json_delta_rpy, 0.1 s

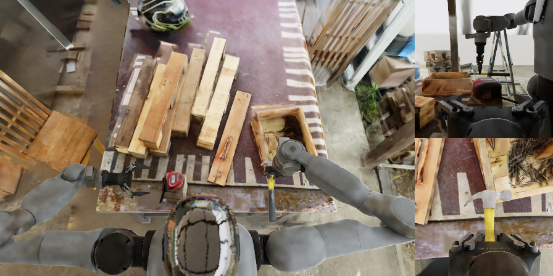R 307 -296 149, 2 -1 -100, -9 -100 1, 18. L 274 205 226, -1 -99 -10, -100 1 1, 101. Camera -37 -5 1282, 43 -1 -90, 0 -100 1

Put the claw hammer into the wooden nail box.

{"right": {"position": {"x": 4.9, "y": -1.1, "z": -2.0}, "rotation": {"roll": 0.0, "pitch": 0.0, "yaw": 1.1}, "grip": 0.02}, "left": {"position": {"x": -1.0, "y": 4.3, "z": 2.6}, "grip": 1.00}}
